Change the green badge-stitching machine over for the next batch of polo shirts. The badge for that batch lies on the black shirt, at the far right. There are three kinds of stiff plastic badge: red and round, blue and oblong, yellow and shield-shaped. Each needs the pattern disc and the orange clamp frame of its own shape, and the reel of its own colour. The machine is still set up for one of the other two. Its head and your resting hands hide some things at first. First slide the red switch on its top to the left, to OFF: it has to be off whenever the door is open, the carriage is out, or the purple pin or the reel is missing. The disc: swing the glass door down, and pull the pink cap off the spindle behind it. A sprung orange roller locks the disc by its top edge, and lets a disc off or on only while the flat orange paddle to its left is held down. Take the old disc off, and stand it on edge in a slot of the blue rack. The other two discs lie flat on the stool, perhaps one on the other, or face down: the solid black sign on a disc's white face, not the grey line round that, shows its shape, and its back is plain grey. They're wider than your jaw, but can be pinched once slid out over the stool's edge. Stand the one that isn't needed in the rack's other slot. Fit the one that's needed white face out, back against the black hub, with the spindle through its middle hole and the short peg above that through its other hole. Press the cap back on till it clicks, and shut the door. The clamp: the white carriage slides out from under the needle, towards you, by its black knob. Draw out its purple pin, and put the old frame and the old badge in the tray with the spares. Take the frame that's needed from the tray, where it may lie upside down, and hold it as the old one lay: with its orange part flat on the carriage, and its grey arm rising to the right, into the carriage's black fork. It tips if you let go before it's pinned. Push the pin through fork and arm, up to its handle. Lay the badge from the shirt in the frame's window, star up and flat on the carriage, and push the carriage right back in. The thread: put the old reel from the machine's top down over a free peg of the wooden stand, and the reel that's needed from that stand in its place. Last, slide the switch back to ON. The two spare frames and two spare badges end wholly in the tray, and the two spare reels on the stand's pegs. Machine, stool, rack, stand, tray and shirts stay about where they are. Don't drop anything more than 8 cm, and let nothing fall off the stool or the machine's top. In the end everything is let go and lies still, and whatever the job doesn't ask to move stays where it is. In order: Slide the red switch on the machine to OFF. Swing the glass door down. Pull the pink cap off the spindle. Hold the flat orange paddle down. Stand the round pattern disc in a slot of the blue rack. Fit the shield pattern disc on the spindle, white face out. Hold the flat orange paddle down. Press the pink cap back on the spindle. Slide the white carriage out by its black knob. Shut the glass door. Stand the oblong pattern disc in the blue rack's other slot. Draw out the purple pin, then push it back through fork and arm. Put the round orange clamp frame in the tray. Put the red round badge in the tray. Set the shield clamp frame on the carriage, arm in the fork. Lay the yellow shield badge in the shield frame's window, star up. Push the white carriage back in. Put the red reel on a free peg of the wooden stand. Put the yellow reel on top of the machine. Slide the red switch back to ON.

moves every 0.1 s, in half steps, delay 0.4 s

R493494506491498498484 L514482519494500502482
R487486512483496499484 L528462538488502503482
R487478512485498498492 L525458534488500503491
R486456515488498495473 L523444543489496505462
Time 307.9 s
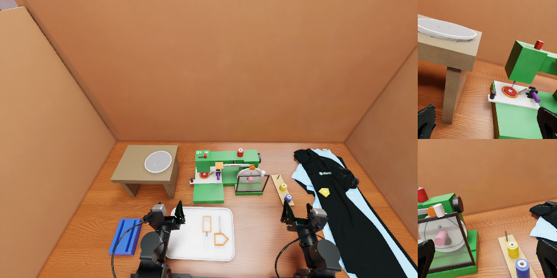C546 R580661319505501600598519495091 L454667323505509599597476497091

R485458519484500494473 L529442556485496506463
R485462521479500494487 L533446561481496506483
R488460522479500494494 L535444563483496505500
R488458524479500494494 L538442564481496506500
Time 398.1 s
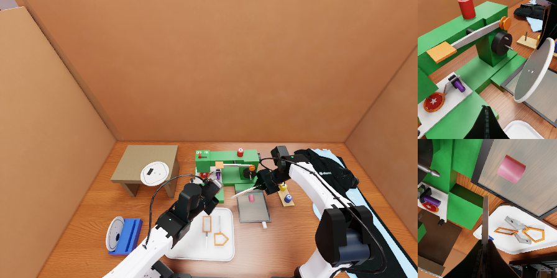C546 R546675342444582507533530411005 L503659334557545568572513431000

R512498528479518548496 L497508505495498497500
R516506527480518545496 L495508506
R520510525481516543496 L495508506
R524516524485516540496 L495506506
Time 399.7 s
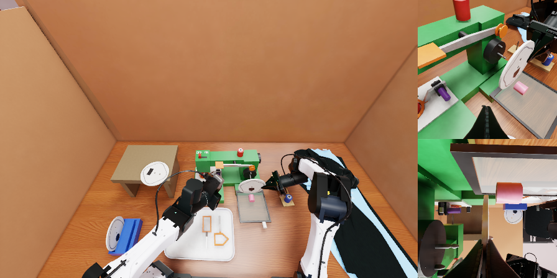C546 R558688350411546498502500400005 L507661337564542564571500430000

R494496516498504509496
R494494514498504509496
R493494512498504509496
R493494512498504509496
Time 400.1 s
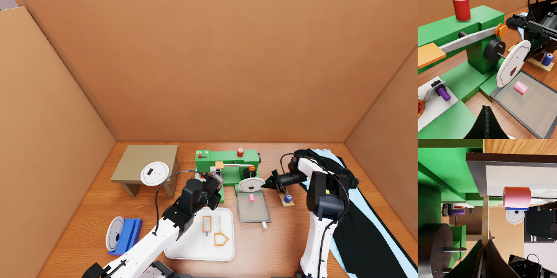C546 R558689352411545499502500400005 L507661337564542564571500430000

R495494512498504509496
R494496508498502507496
R495498504
hold
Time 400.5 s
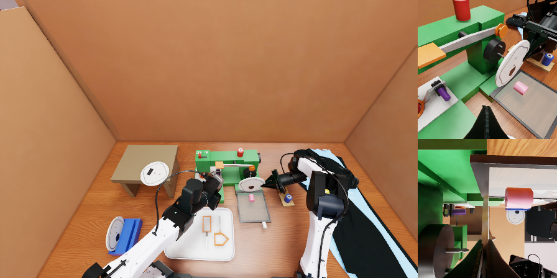C546 R558689353411545499501501400005 L507661337564542564571500430000

hold
hold
hold
R499504498
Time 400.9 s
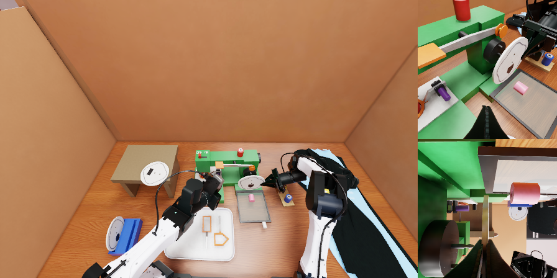C546 R558688354409542500500500400005 L507661337564542564571500430000

hold
R499504498
R499504498
R499504498
R499504498
R501504504
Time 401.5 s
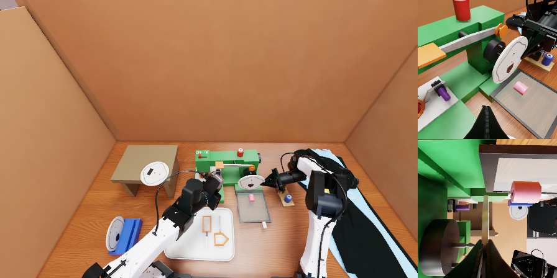C546 R558688355409542500500500400005 L507661337564542564571500430000

R503504510499500502496
R506504515
R507506517503502503496
R508508514
R507508508
R508510506
R507510504
